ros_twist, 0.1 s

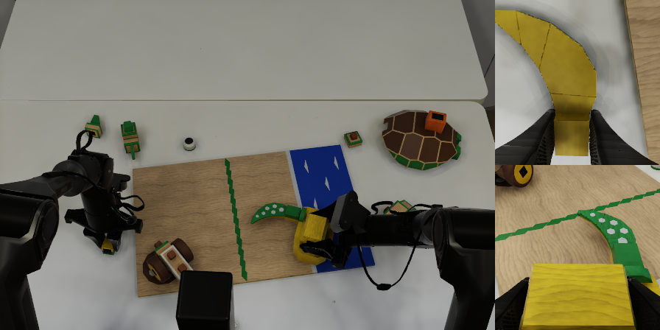R 332 -122 60, 20 84 -50, 97 -23 0, 60. L 309 270 19, -12 2 -99, -10 -99 0, 22. Camera -239 -34 1082, 58 3 -82, 6 -100 0

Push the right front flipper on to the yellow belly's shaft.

right_twist: {linear: {x: 0.012, y: 0.006, z: 0.069}, angular: {x: 0.03, y: -0.01, z: -0.03}}
right_gripper: {position: 0.019}
left_twist: {linear: {x: 0.002, y: -0.006, z: 0.061}, angular: {x: -0.02, y: -0.01, z: -0.02}}
left_gripper: {position: 0.000}
